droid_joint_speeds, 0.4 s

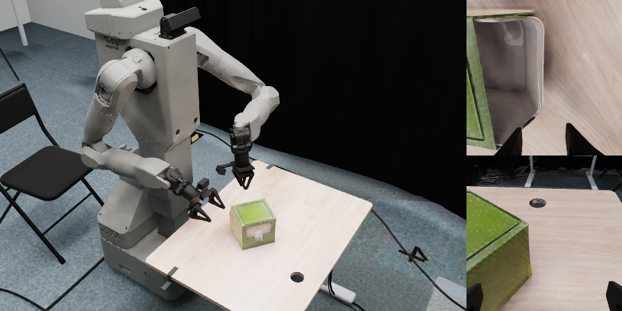R joints 30 -4 -2 126 -4 -26 0, 450 -244 154, 94 1 -34, 1 -100 1, 89. L joints 47 29 -72 -110 -43 37 88, 457 -56 165, 17 -11 -98, -79 58 -20, 31. Camera 1220 -1289 1300, -45 69 -56, 83 55 0

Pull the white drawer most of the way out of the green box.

[0.00, 0.00, 0.00, 0.00, 0.00, 0.00, 0.00, 0.01, 0.02, -0.08, -0.17, 0.24, 0.12, -0.03, -0.15, 0.65]
